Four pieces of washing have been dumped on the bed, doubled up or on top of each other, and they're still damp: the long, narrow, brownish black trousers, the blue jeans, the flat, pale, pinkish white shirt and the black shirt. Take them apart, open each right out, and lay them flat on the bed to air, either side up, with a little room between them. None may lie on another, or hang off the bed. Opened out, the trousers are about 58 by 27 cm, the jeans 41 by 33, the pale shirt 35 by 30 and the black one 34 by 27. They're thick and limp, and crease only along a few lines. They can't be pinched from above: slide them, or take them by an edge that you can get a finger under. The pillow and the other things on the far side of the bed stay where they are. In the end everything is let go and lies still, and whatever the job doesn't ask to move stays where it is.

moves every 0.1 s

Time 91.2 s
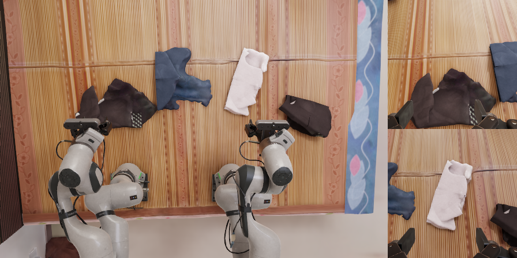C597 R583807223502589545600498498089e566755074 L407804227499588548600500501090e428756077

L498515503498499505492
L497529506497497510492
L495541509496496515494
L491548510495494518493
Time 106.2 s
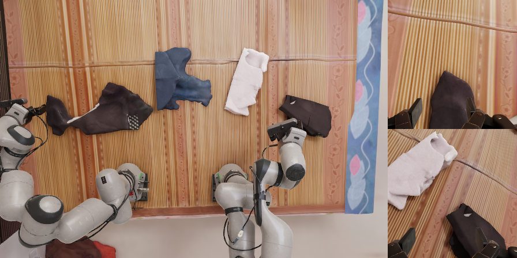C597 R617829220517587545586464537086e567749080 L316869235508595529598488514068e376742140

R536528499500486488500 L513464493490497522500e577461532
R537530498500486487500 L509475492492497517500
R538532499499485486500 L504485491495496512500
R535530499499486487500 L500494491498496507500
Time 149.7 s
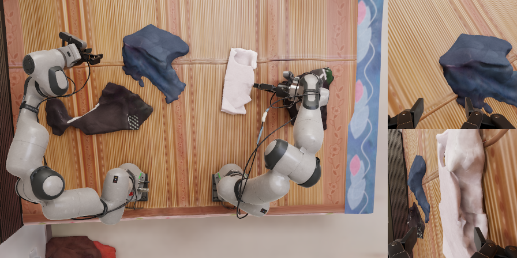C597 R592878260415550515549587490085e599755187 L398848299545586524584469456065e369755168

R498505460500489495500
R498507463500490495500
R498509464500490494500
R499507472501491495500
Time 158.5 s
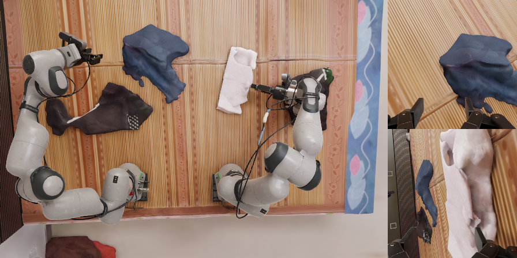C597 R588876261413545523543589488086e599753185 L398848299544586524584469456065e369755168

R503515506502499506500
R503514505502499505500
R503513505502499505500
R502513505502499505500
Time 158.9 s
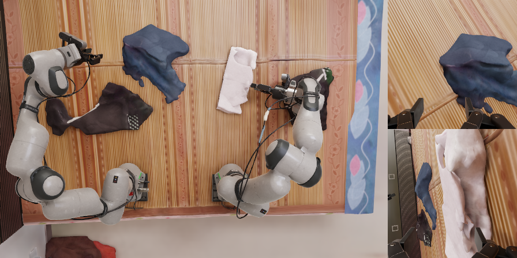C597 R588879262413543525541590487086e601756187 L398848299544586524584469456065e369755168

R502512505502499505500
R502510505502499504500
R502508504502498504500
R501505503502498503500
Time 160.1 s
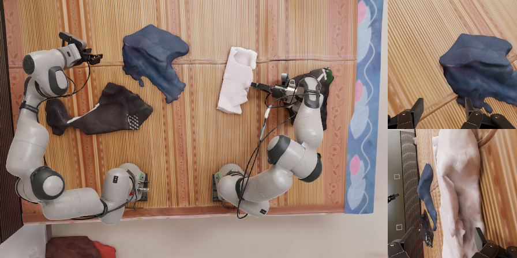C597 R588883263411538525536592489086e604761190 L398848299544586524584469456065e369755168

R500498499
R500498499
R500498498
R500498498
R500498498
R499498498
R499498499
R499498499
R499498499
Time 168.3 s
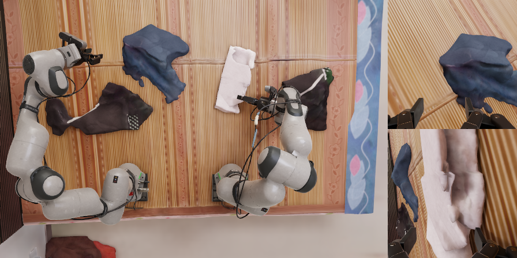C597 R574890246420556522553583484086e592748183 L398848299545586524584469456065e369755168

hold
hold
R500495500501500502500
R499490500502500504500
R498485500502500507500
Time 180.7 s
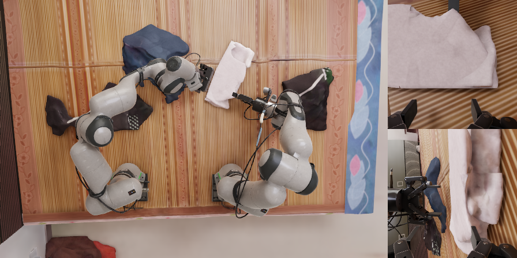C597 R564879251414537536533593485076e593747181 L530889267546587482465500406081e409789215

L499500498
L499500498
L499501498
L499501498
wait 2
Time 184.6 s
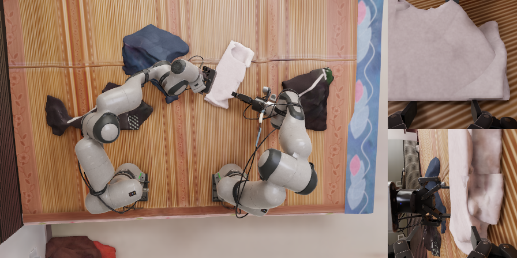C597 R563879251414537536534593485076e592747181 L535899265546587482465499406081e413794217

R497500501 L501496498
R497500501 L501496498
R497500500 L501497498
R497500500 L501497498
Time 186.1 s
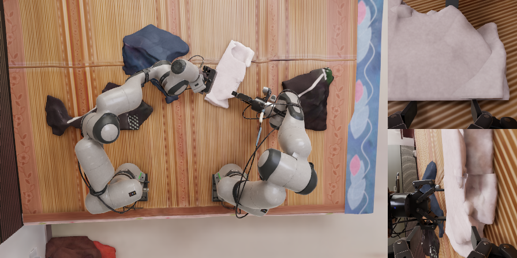C597 R564882252417539539535592482075e592747181 L535898266546587483465500406081e414793217

R503511497499501497494 L500501496
R503512497500500497493 L499501497
R502512498500500497500 L499501497
R502513498 L499501498
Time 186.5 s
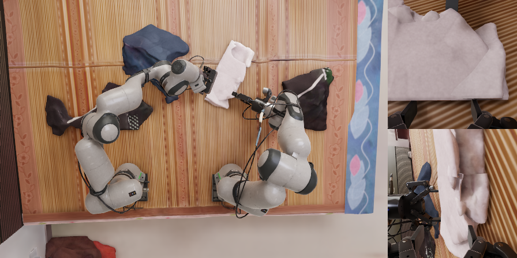C597 R565884251418542539537591480068e592747181 L535898265546587482465500406081e414793217

R501514499500500497500 L499501498
R501513499 L498501499
R501513499501499498495
R501514500501499498495 L498501500
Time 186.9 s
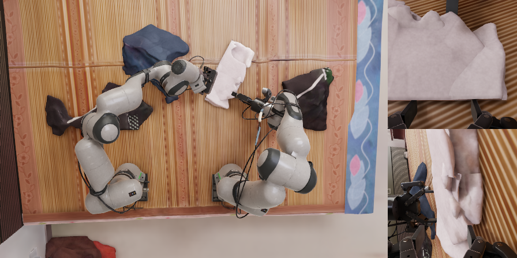C597 R566886251419545539539589478064e592747182 L535898265546587482465500407081e414793217

R501513500 L498501500
R500511500 L498501499
R500509501 L498501500
R500507501
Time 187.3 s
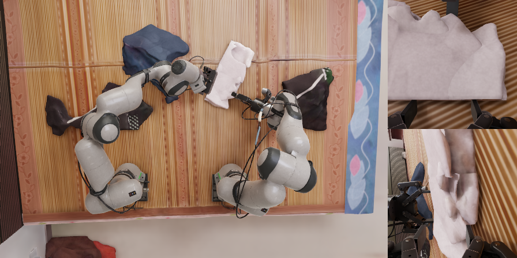C597 R566887250420546539540589478062e592747182 L535898265546587482465500407081e413793217

R500507501
R500507501
R500506502
R501505502
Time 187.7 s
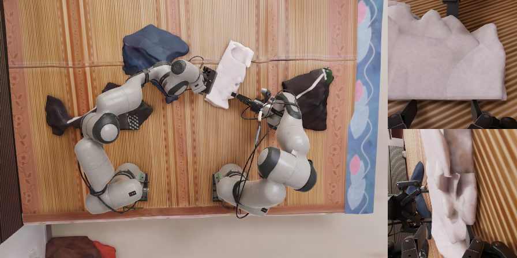C597 R566889250420545539541589479062e592748183 L535898265546587482465499406081e413793217

R501503502
R501501502
R501499502
R502498502
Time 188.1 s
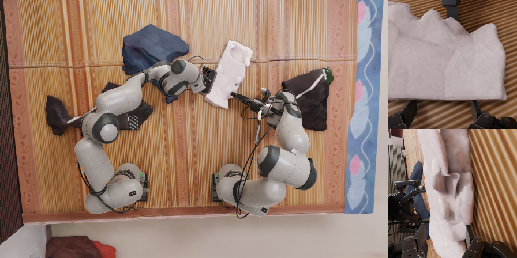C597 R566890251419545538541589480062e592749184 L535898265546587482465499406081e413793217

R502497501
R502497501
R502497501
R502497501
R502497501
R502497501
R502498500
R501498500
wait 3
R500496500
R499493500
R499491500
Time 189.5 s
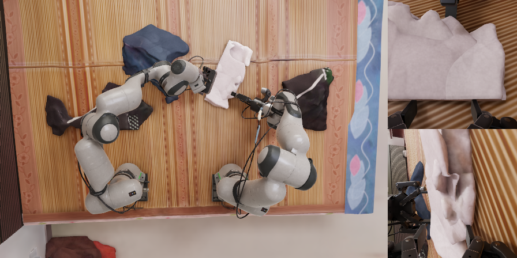C597 R566889251419545538540589480062e592749184 L535898265546587482465499406081e413793217

R498488500
R497486500
R496484499
R497487497
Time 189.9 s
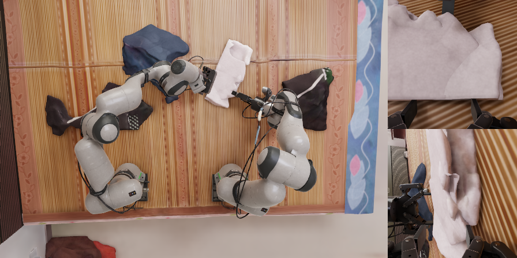C597 R566887252420545539541589481062e592748183 L535898265546587482465499406081e413793217

R498491494
R499494492
R500496490
R499499490
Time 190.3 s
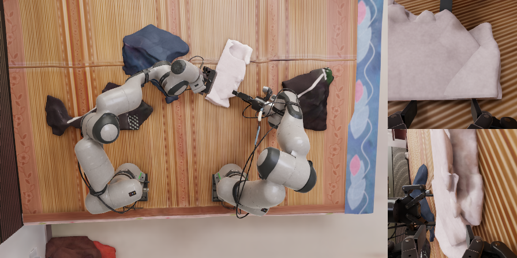C597 R567886253420545540540589481062e591747183 L535898265546587482465499406081e413793217

R499502489
R498505489
R497507489
R497507489
R497507489
R497506490
R498506490
R498505491
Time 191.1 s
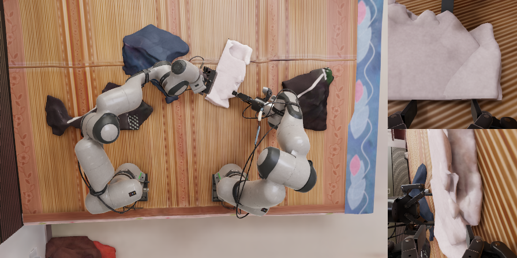C597 R566887252420545539540589480062e592748183 L535898265546587482465499406081e413793217

R499504492
R499503494
R500502496
R501501498
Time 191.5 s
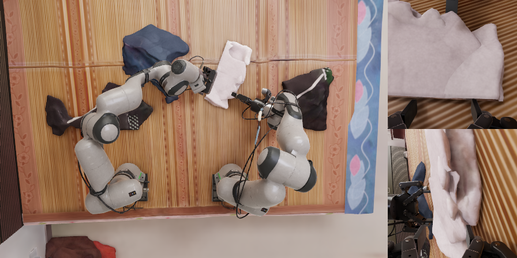C597 R566887250419545539540589480062e592748183 L535898265546587482465499406081e413793217

hold
hold
hold
hold
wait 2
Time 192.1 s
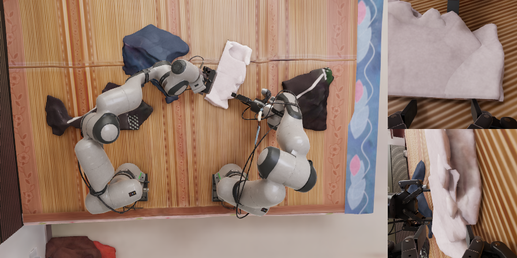C597 R566888250419545538540589480062e592748183 L535898265546587482465499406081e413793217

R502500501
R502500501
hold
hold
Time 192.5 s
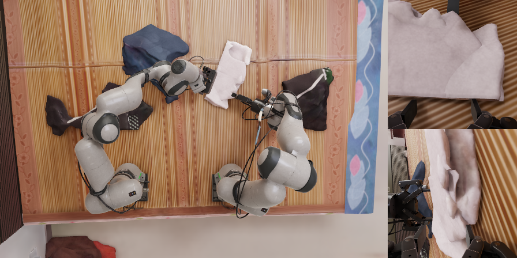C597 R566888250419545538540589480062e592748183 L535898265546587482465499406081e413793217

hold
hold
hold
L499490500500500499491
L498480501500500499491
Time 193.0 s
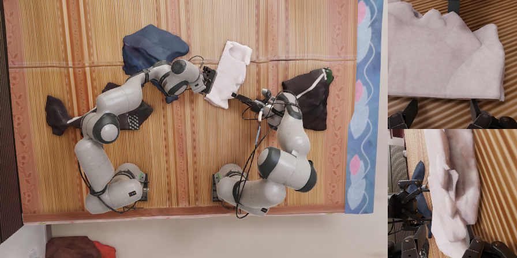C597 R566888250419545538540589480062e592748183 L535898265546587482465499406079e413793217

L499474504500500499481
L499472506500500500489
L502477508499501501476
L505482510499501502485
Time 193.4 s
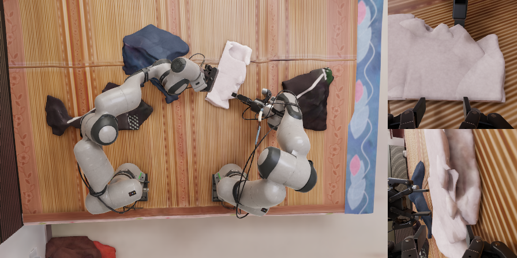C597 R566888250420545538540589480062e592748183 L537890268548586483466501406054e413791217

L509486512499501502472
L512489514499501502482
L514492514499501502472
L514493515498501502477
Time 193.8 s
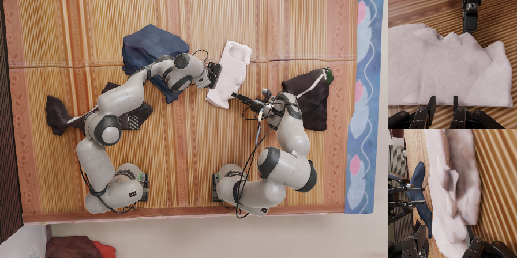C597 R566888250420545539540589480062e592748183 L541886272548586484466501406025e417791217

L509497511498501502487
L507502510498501501489
L506507509498501501493
L505512508498501500487
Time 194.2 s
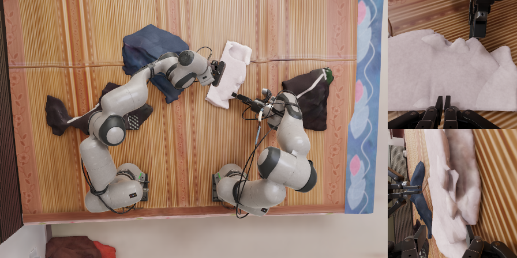C597 R566888250420545539540589480062e592748183 L544884275547587484465501406008e421791217

L505515507498501500493
L503515505498500500495
L501515504
L499514503
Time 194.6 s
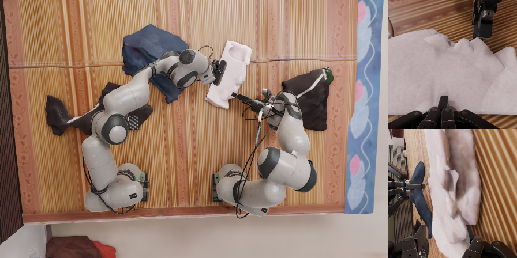C597 R566888250420545539541589480062e592748183 L546885276548586484465501406002e423793218

L498514503
L498514503
L498514502
L498514502
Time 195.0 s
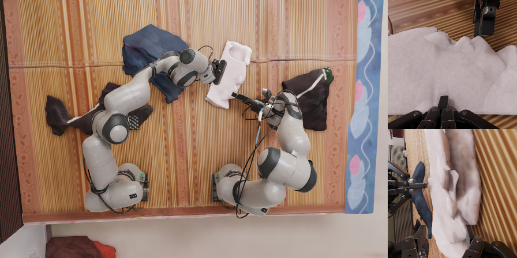C597 R566888250420545539541589480062e592748183 L546887276547586483465501406002e423794218

L498513501
L498511502
L498510502
L498509502
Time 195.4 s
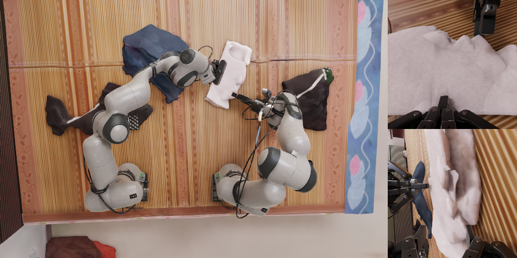C597 R566888250420545539541589480062e592748183 L546888276547586483465501406002e424795218

L498509502
L498509502
L498508502
L498506501
L498504501
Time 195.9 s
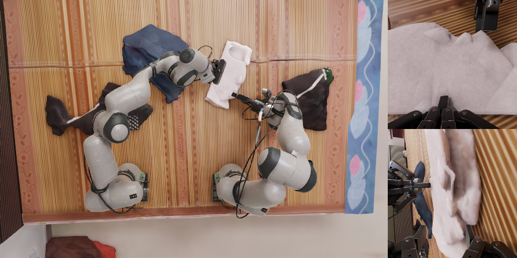C597 R566888250420545539541589480062e592748183 L546890276548586482465500406002e424797218

L499501500
hold
hold
hold
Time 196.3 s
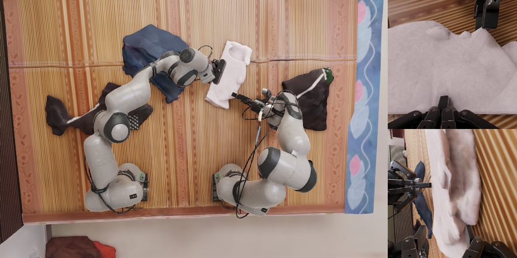C597 R566888250420545539541589480062e592748183 L545890277547586482465500406002e424797218

hold
hold
hold
R501501499500500500489
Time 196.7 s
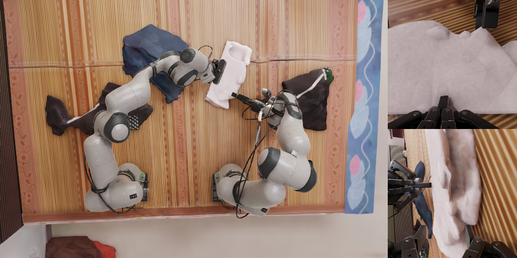C597 R566888250419545538540589480061e592748183 L545890277547587482465500406002e424797218

R503503498500500500489
R504505497500500500480
R506507496500500500488
R507510496500500500477
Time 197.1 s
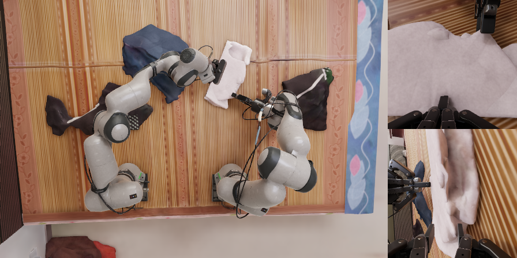C597 R567888250419545538541589480038e592748183 L546890277547587482465500407002e424797218

R508511496500500500486
R506510496500500501479
R505509497500500501489
R504507499501500501483
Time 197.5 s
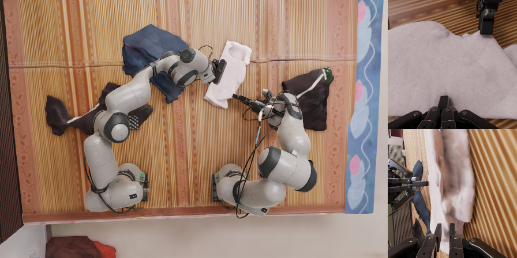C597 R567889249420546538541589479016e592748183 L546890277547587482465500406002e424797218

R504506500501500501491
R504506500501500501492
R504506500
R504506500
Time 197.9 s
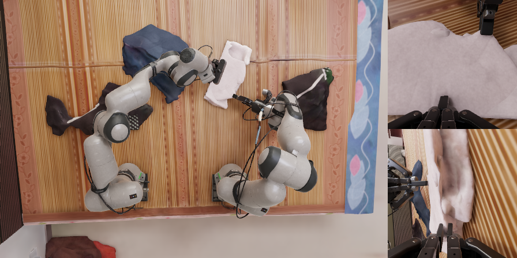C597 R567889249420546538541589479010e593748183 L545890277547587482465500406002e424797218

R504505500
R503504501
R503503501
R502502501
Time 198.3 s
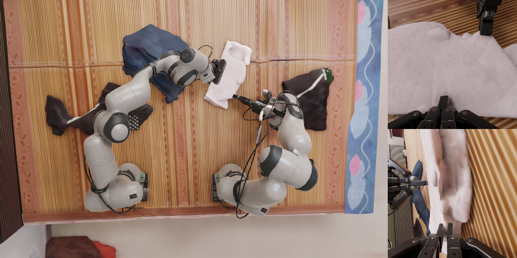C597 R568890248419544538540590480010e594749184 L545890277547587482465500406002e424797218

R502501501
R501501501
hold
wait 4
L492487501500499501514
